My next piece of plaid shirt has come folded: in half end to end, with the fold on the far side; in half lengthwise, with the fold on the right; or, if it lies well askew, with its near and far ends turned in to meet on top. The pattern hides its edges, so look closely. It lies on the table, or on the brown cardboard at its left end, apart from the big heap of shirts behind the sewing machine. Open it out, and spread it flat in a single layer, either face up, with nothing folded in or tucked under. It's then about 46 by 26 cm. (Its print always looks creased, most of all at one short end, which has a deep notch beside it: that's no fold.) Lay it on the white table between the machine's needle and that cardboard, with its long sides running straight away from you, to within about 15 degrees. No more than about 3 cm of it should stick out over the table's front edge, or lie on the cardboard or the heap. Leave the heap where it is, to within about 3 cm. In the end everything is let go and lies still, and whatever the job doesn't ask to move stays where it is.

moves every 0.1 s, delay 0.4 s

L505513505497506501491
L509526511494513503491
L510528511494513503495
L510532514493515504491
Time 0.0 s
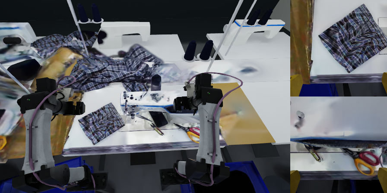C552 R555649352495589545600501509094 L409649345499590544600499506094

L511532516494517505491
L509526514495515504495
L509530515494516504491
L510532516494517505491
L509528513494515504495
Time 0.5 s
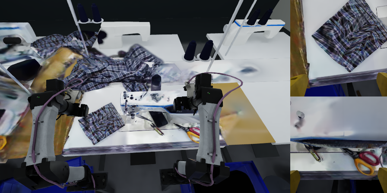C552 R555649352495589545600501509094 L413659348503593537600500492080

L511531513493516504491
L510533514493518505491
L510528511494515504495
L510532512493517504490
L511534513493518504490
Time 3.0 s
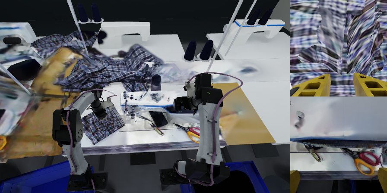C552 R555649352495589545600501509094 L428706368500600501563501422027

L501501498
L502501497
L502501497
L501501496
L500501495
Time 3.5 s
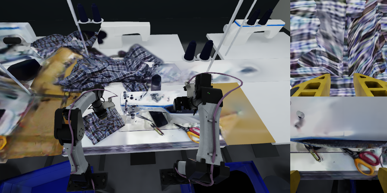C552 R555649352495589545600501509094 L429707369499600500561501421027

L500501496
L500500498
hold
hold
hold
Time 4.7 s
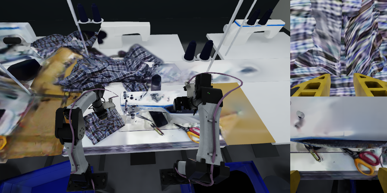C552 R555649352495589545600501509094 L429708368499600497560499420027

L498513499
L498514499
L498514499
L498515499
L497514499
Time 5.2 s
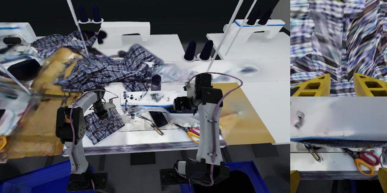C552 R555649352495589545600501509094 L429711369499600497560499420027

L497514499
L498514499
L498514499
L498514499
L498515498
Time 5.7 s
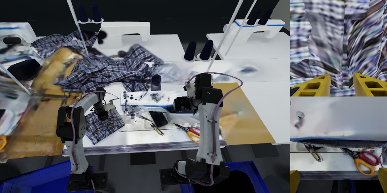C552 R555649352495589545600501509094 L429714369499600497560499420027

L498516498
L498518498
L498519498
L498519498
L500500500500500500500
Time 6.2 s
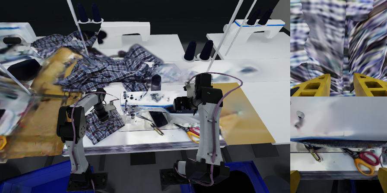C552 R555649352495589545600501509094 L429716369499600498560499420027

L500500500
hold
L499501501
L499502501
L499503501
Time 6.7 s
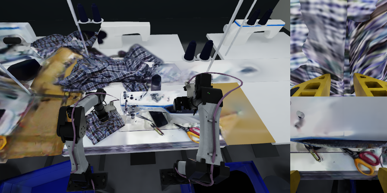C552 R555649352495589545600501509094 L429717369499600498560500420027

L499504501
L499505501
L499506501
L499507501
L499507501
L499508501
L499508501
L499509501
L499509501501500500473
L499510501501500500473
L499510500500499500491
L500510499500499500492
L500510499500499500492
L500510499
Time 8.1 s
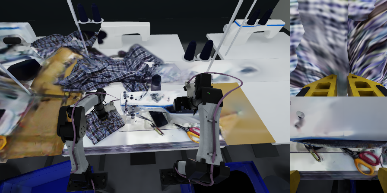C552 R555649352495589545600501509094 L429717369498600498560500420009

L500509499
L500509499
L500509498
L500508498
L500500500
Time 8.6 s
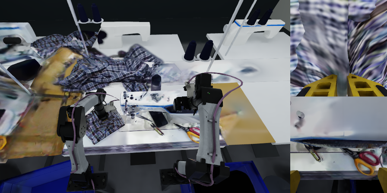C552 R555649352495589545600501509094 L429718369498600499559500420009

L500500500500500500492
hold
hold
hold
hold
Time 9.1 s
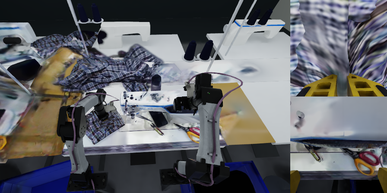C552 R555649352495589545600501509094 L429718369498600499559500420009

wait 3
L498490494500505500492
L496479487500510500492
L493479477500517500492
L491480467499523500492
L489482462499526500492
L488483463500528499492
L488484465501529499492
L489483467501529499492
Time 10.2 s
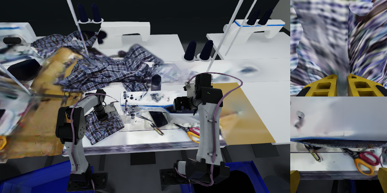C552 R555649352495589545600501509094 L429717366498600499551500414009

L491472476500525498492
L493462483499521498492
L495448496496514498492
L498437506494509498492
L499431514493505498492
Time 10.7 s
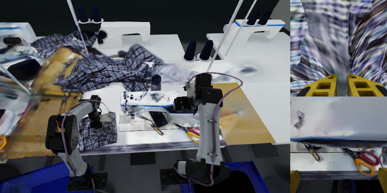C552 R555649352495589545600501509094 L424714352498600497521497402009

L499439510488503498492
L498458508487501498492
L497471510490500498492
L498482504492500498492
L498489509496499498492
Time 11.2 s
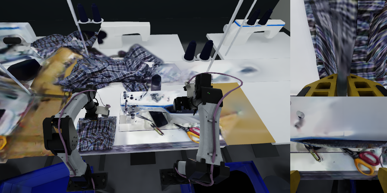C552 R555649352495589545600501509094 L423695360498600499506499400009

L498493514499499499492
L498495519502499499492
L498495512
L498497508
L498497507
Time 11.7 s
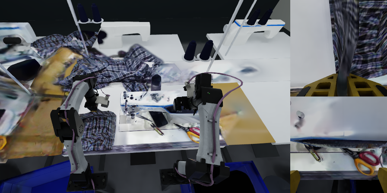C552 R555649352495589545600501509094 L422688370498600493505494400009

L498499508
L498499506
L497498505
L497496505
L497495506
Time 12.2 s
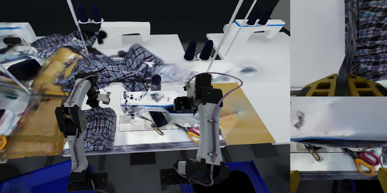C552 R555649352495589545600501509094 L422691377498600495505495400009

L497495506
L498496505
L498495502
L498494499
L498493498
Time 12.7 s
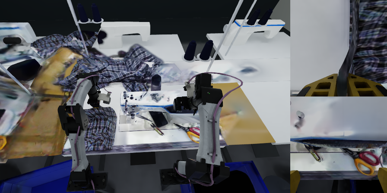C552 R555649352495589545600501509094 L422694380498600494505494400009

L498493498
L498493498
L498493498
L498494497
L499495497
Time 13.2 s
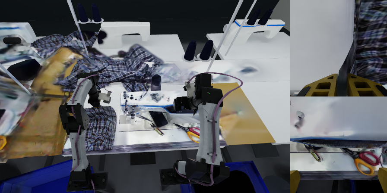C552 R555649352495589545600501509094 L422694381498600495505495400009

L500496498
L501496499
L501497500
L501498500
hold
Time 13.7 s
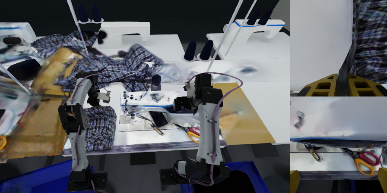C552 R555649352495589545600501509094 L421694381498600494506495400009

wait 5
L500501507500500500514
L500503513500500500510
L499509524503500500517
L499520528503500500508
L499514512502500500510
L499501501504500500505
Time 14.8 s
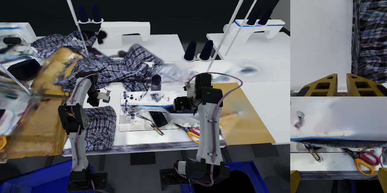C552 R555649352495589545600501509094 L421692382499600496506496400015

L500498481502500500500
L501495470502500500500
L502495464503500500500
L502496480504500500500
L502505481503500500500
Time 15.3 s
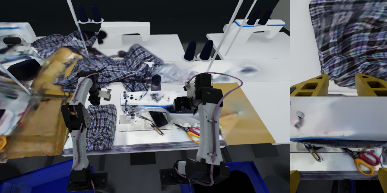C552 R555649352495589545600501509094 L421696386499600498505498400031

L502512479502500500500
L503518466499500500500
L502510477
L503508479502500500500
L503510476501500500500
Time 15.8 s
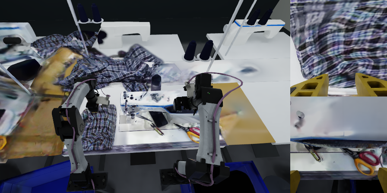C552 R555649352495589545600501509094 L421695373499600497505497400031

L504515467
L503511474500500501500
L503509480501500500500
L502508485501500500500
L502509483
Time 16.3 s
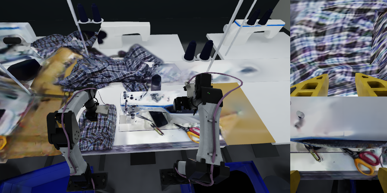C552 R555649352495589545600501509094 L422701359500600493505493400031

L502508485500499501500
L502506487
L502505490500500501500
L502505491
L503505491
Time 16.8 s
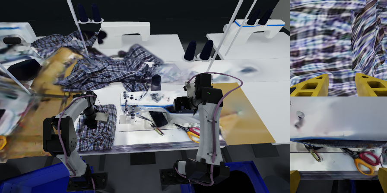C552 R555649352495589545600501509094 L422705349500600491505491401031

L503505490
L503504490500500500500
L502503493
L502502496
L502502498
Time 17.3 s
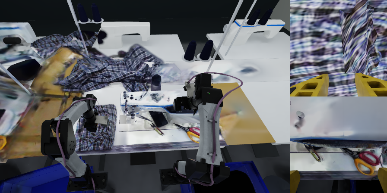C552 R555649352495589545600501509094 L422707345500599490505490401031

L502501498
L502501498
L501501497
L502501498
L501501498
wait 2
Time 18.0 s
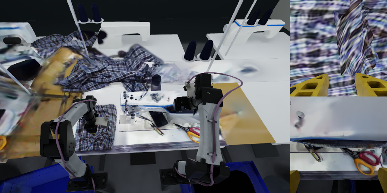C552 R555649352495589545600501509094 L422707343500600490505490401031

hold
hold
L500503499
L500506498
L500508498
